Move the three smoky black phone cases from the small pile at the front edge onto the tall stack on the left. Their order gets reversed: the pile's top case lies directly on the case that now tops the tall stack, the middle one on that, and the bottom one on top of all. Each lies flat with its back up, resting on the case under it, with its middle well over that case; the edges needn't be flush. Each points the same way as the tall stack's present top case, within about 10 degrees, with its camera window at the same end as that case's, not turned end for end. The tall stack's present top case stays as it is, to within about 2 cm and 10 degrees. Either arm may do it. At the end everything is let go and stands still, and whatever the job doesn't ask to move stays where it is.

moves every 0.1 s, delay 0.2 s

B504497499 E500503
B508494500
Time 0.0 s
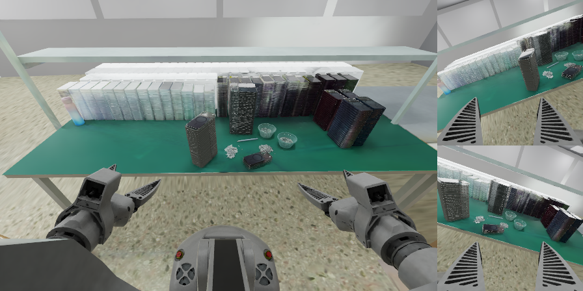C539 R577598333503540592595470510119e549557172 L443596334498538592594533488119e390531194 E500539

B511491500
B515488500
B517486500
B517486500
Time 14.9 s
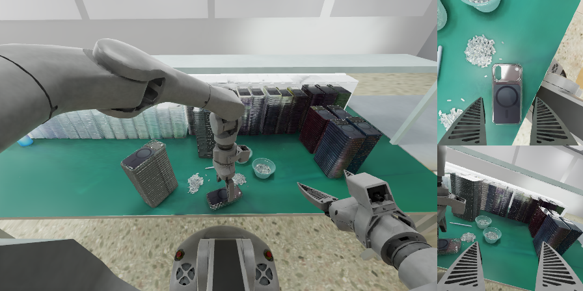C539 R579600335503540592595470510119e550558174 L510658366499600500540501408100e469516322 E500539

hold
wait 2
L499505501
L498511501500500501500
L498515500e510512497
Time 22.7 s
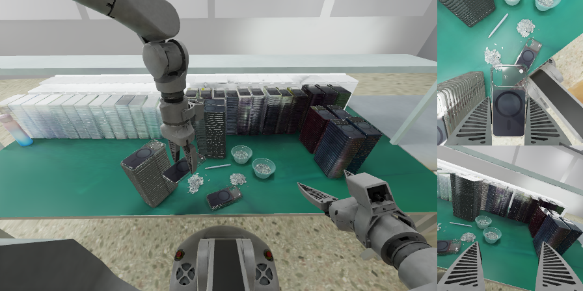C539 R579600335503540592595470510119e550558174 L473611356498600499579501439072e439472309 E500539

L490487497500496500500
L490487497500496500500
L490487497501497500500
L494492498
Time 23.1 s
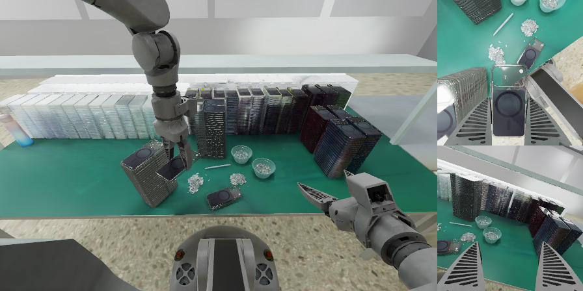C539 R579600335503540592595470510119e550558174 L469606355498600499582501443072e436469306 E500539

L494492499500498499500e500491493
L492490498e501490492
L491486500501498500500
L490486500
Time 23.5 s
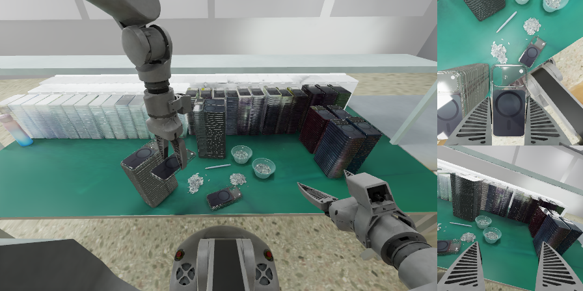C539 R579600335503540592595470510119e550558174 L466604354498600498584500446072e434466303 E500539

L490487498500497500500
L490488497500497500500
L493490497
L496494498
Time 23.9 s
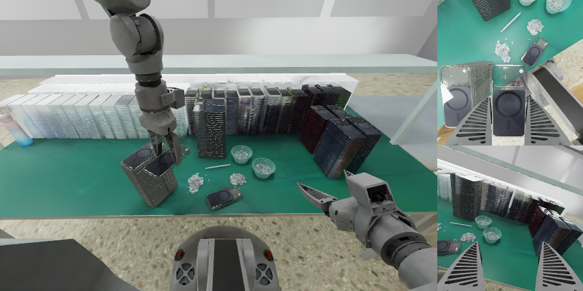C539 R579600335503540592595470510119e550558174 L462599353498600499585501448072e433464300 E500539

L499497499
hold
hold
L495499503
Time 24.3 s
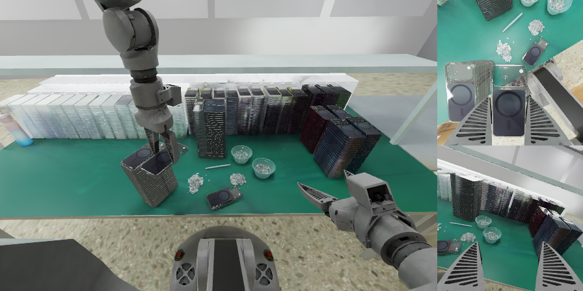C539 R579600335503540592595470510119e550558174 L461598353498600499586501448072e432463299 E500539

L490499506
L486500510
L487500509
L488500509e500501500
L491500507e503498500
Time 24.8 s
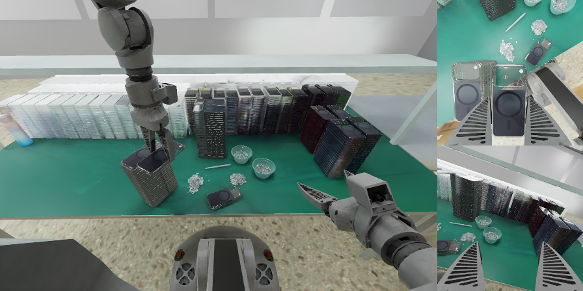C539 R579600335503540592595470510119e550558174 L456598355498600499586501448072e431464300 E500539

L489499509
L488498511
L486500510
L488501509
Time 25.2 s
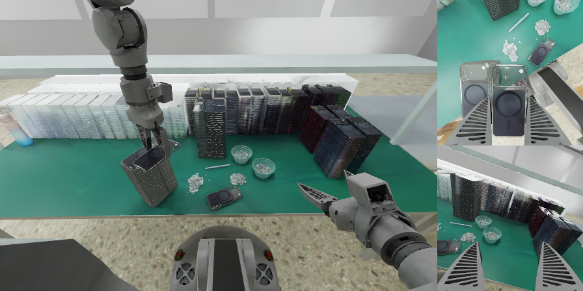C539 R579600335503540592595470510119e550558174 L452598358498600499586501448072e430465300 E500539

L488501509501499500500e504498500
L488500509e507497500
L488497513
L491498509
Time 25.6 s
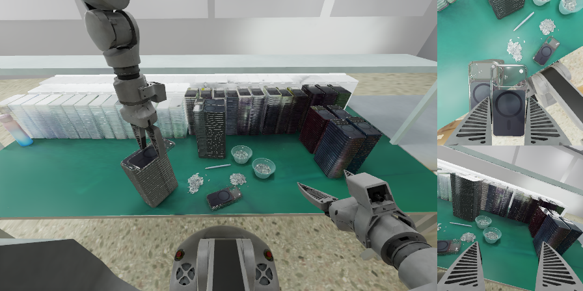C539 R579600335503540592595470510119e550558174 L447598361498600499586501449072e430466301 E500539

L491500507
L489501507e506499502
L489502507e508499502
L491499510
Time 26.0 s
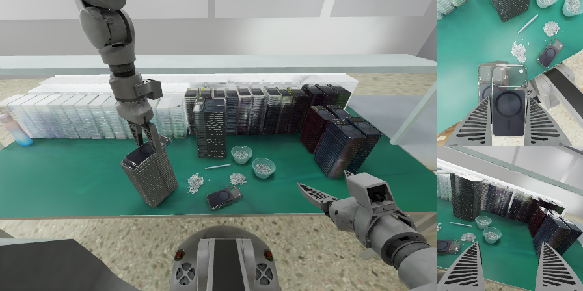C539 R579600335503540592595470510119e550558174 L443599363498600499586501450072e431466301 E500539

L492499510
L491500508
L492501505
L493501504
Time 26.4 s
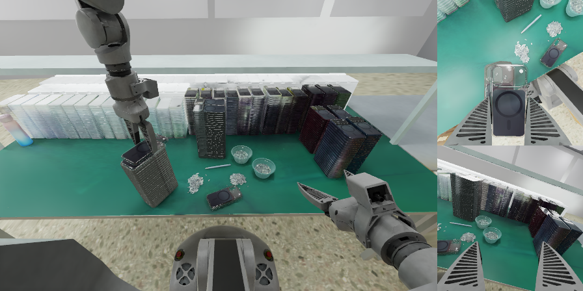C539 R579600335503540592595470510119e550558174 L440598367498600500586502449072e432466302 E500539

L494503503
L494504503e504501502
L495505503e504501502
L497503505
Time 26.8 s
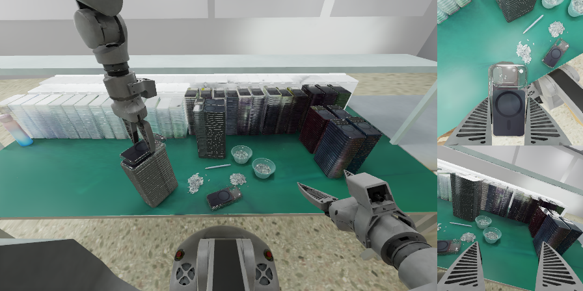C539 R579600335503540592595470510119e550558174 L438599367498600499586501450072e432467303 E500539

L496503504
L495503503
L495504504
L497505503
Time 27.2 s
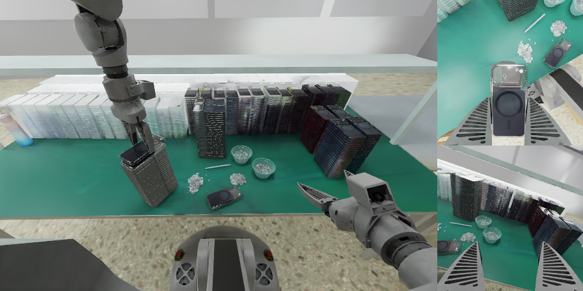C539 R579600335503540592595470510119e550558174 L437600368498600499586501449072e433468304 E500539

L498505502
L499505501
L499505501
L499505501
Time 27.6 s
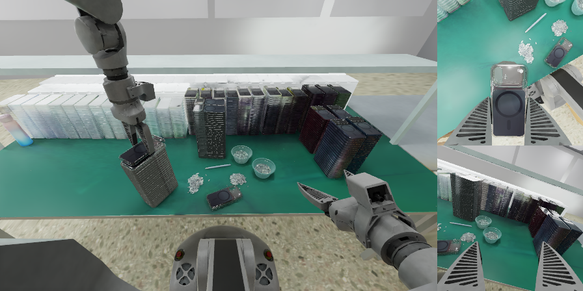C539 R579600335503540592595470510119e550558174 L436602369498600500586502449072e433469304 E500539

L500505500
L500504500
L501503500
L501502499
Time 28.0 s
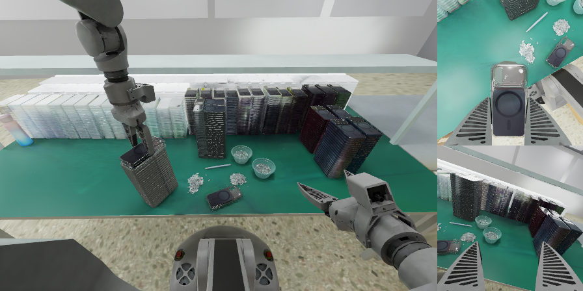C539 R579600335503540592595470510119e550558174 L436603369498600500586502449072e432469305 E500539

hold
hold
hold
L501501500500500499530
L500501500500500499530
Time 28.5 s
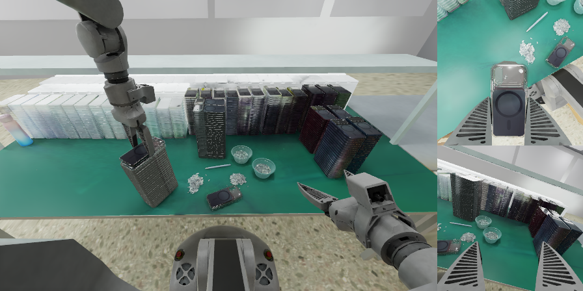C539 R579600335503540592595470510119e550558174 L436604369498600500586502449072e432469305 E500539

L500500500500500500519
hold
hold
hold
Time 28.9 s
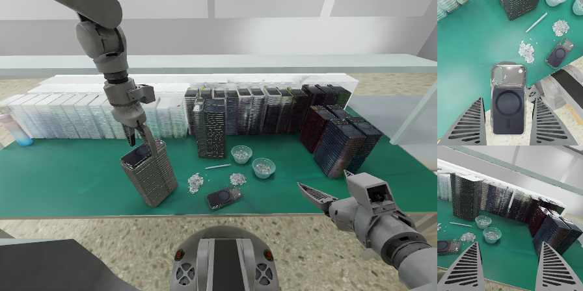C539 R579600335503540592595470510119e550558174 L436604369498600500586501449100e432469305 E500539

hold
L501494500
L502488500
L503484501
L503482503
L503482503
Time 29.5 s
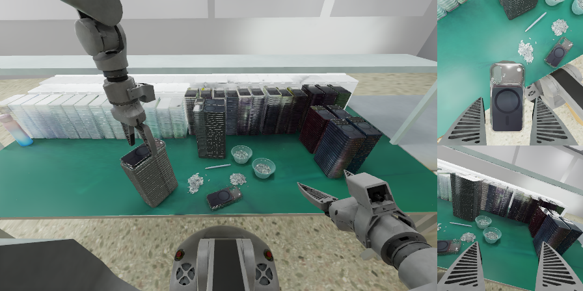C539 R579600335503540592595470510119e550558174 L437601368498600499586501449100e433468304 E500539

L502483503
L507489503
L512493503501501500500
L516495502500502500500
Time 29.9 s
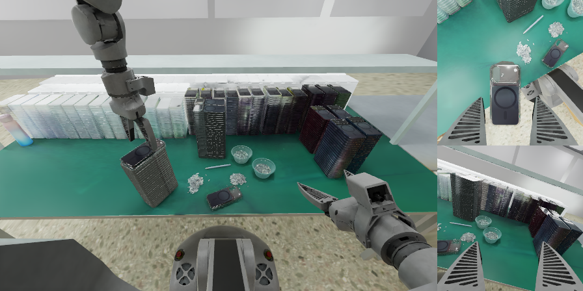C539 R579600335503540592595470510119e550558174 L438596368498600499586501449100e434466303 E500539

L516496501
L517497501500502499500
L516497501
L516498500500502500500e515495500
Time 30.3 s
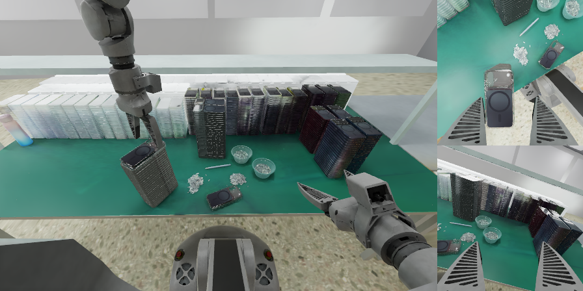C539 R579600335503540592595470510119e550558174 L444595369498600499585501447100e438465303 E500539

L516498500e517495500
L516497501501502500500
L516498501501502500500
L517498501501503499500
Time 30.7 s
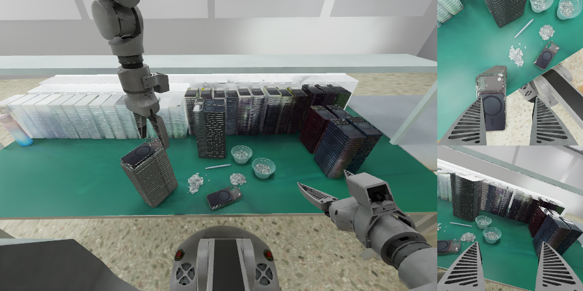C539 R579600335503540592595470510119e550558174 L450594368498600499584501445100e442464303 E500539

L518499501
L517499501500502500500e514499501
L517499501500503500500e516499501
L516500502
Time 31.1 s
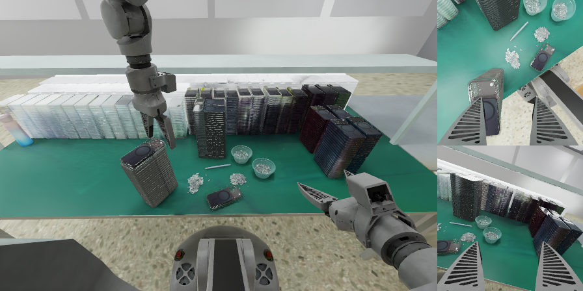C539 R579600335503540592595470510119e550558174 L456594368498600499582501442100e445464303 E500539

L517500501500502500500
L511499502
L511502501500502499500
L513505500
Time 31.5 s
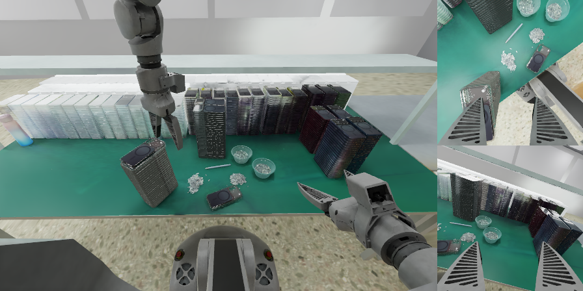C539 R579600335503540592595470510119e550558174 L461594368498600500580502440100e450464304 E500539

L516506500500503500500
L516506500500503500500
L516506501501503500500
L516507501501503499500
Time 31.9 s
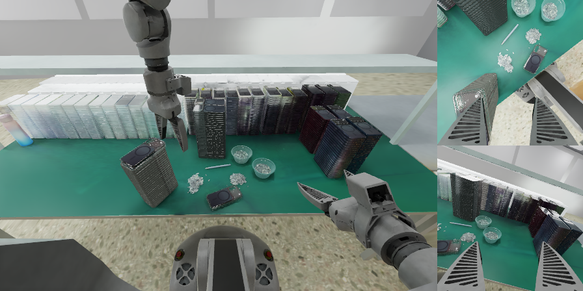C539 R579600335503540592595470510119e550558174 L466596368498600499578501437100e452465304 E500539

L516507500
L515507500500502500500e514503502
L511504501e513502501
L509505501500502500500
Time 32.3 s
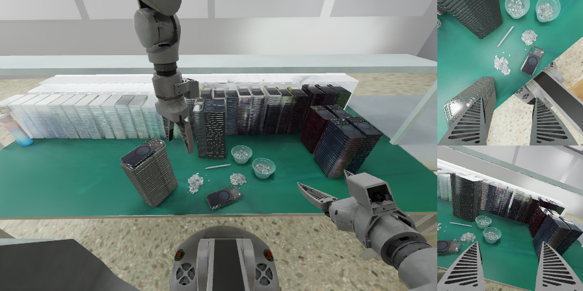C539 R579600335503540592595470510119e550558174 L471599368498600500576501435100e455466305 E500539

L510508501500503499500
L512511501500503499500
L512511501500503500500
L512511501500503500500
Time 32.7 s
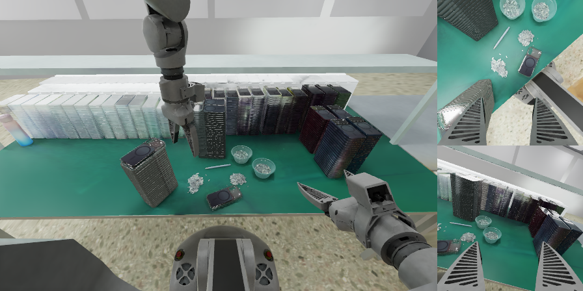C539 R579600335503540592595470510119e550558174 L475602367499600500574501432100e458467306 E500539

L512511502501503500500
L511511502501503500500
L513511500500503499500
L509507500
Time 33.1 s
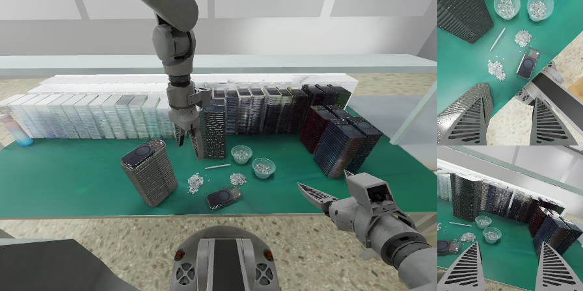C539 R579600335503540592595470510119e550558174 L479606368498600500571502429100e460469308 E500539

L507508501500502500500
L508510502500503500500
L510512502500504500500
L510513502501503500500
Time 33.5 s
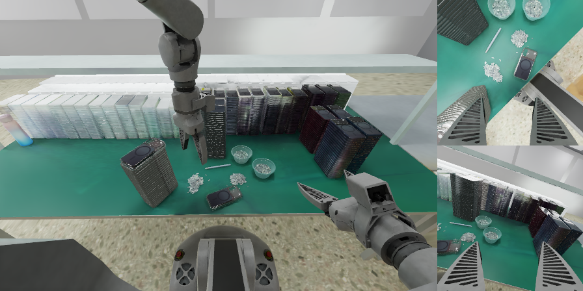C539 R579600335503540592595470510119e550558174 L482610367498600499569501427100e462472309 E500539

L510513502501503499500
L511513500500503499500e499509506
L510513499500504500500
L507513500
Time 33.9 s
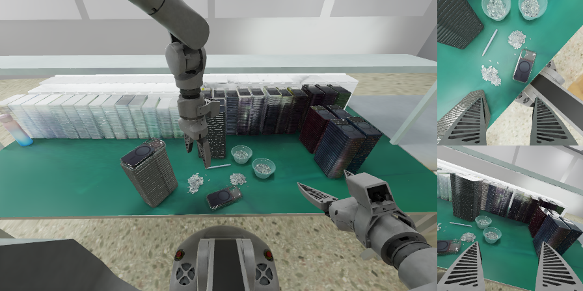C539 R579600335503540592595470510119e550558174 L486615367499600500565501424100e463475311 E500539

L505508502
L507508502500502499500
L508511502500503499500
L509513502500504500500
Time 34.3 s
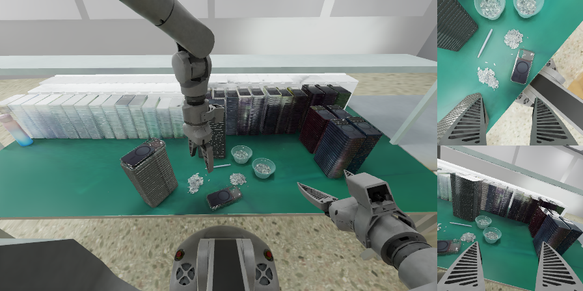C539 R579600335503540592595470510119e550558174 L488619367499600500563501422100e464478313 E500539

L509514501500503500500
L509514501500503500500
L508513502501503500500
L509513502501503499500e499510505
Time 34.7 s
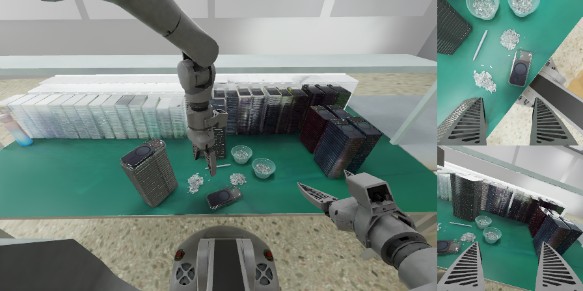C539 R579600335503540592595470510119e550558174 L490624367498600499560500420100e466481314 E500539

L509513501500503499500e499511506
L504510501
L504510501500502500500
L506511501501503500500
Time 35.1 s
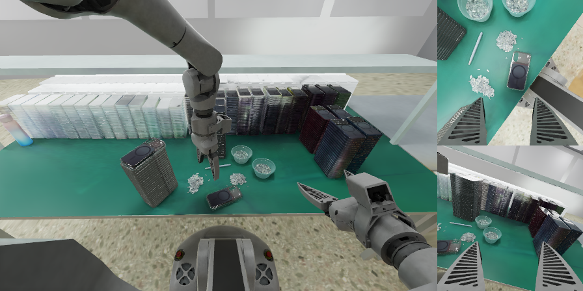C539 R579600335503540592595470510119e550558174 L493629367499600500557500418100e467485316 E500539

L509513501500503500500
L508513501500503500500
L508514501500503500500
L508514501501503500500
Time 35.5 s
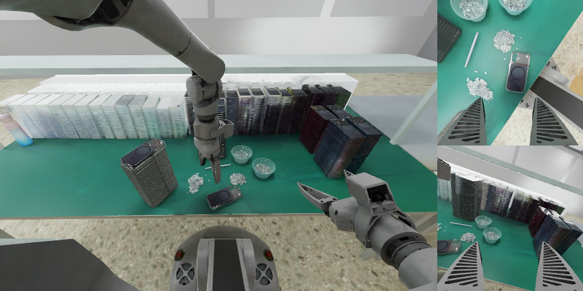C539 R579600335503540592595470510119e550558174 L495634367499600499554500416100e469489317 E500539

L509514501501503500500
L508514501500503500500
L506509502e499510504
L506509502500502499500e498509504
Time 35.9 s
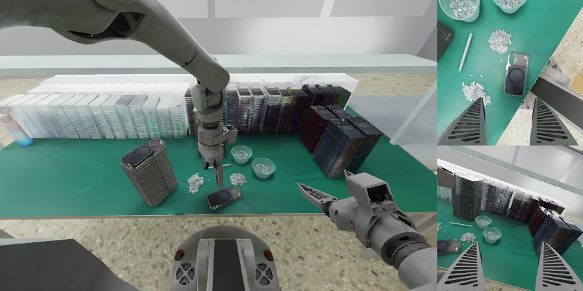C539 R579600335503540592595470510119e550558174 L498639367498600500551501414100e471493318 E500539

L504512501
L505514501500502500500
L506514501
L507514501501503500500
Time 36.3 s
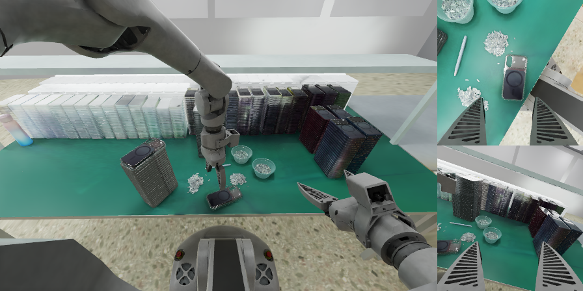C539 R579600335503540592595470510119e550558174 L500643367499600499548500413100e472497318 E500539

L507514502501503500500
L506514502
L506514501500502500500
L504510501
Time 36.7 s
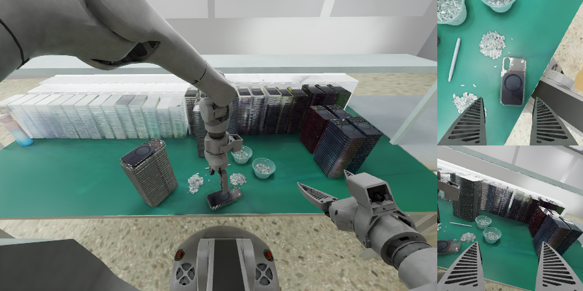C539 R579600335503540592595470510119e550558174 L503649366499600500546500411100e474501319 E500539

L504509502
L504509502500502500500e499511502
L505510501e498511502
L503510499
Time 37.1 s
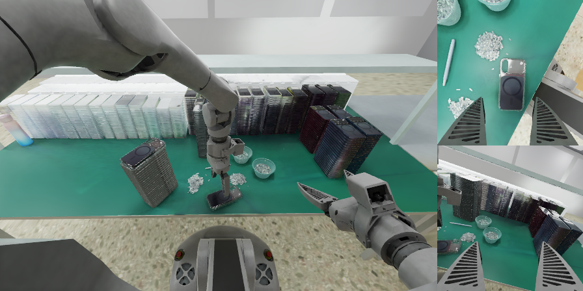C539 R579600335503540592595470510119e550558174 L505652367499600500543501410100e476505319 E500539

L502508501500501500500
L504507501
L504506501
L503506502
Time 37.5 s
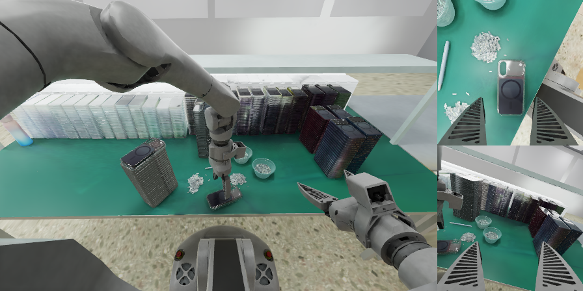C539 R579600335503540592595470510119e550558174 L506656366499600500542500409100e477509319 E500539

L502505502
L502505502
L502505502501501500500
L502505502e497506502
